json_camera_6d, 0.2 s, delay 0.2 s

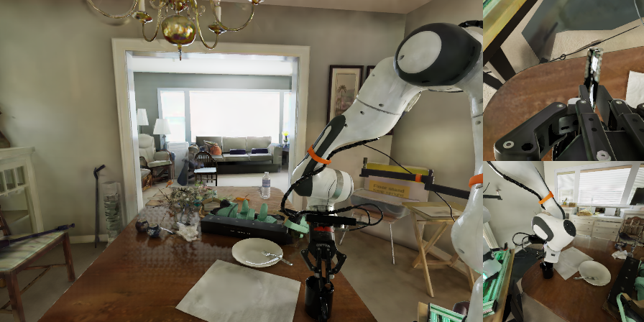R 233 345 656, -11 85 -51, -99 -4 15, 16. Camera 592, 1 -98 -18
{"arm": {"position": [0.233, 0.345, 0.656], "rotation": [-0.108, -0.522, -0.846, -0.988, -0.040, 0.151], "gripper": 0.016}}

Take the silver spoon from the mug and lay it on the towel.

{"arm": {"position": [0.229, 0.262, 0.634], "rotation": [-0.092, -0.518, -0.851, -0.990, -0.043, 0.134], "gripper": 0.000}}
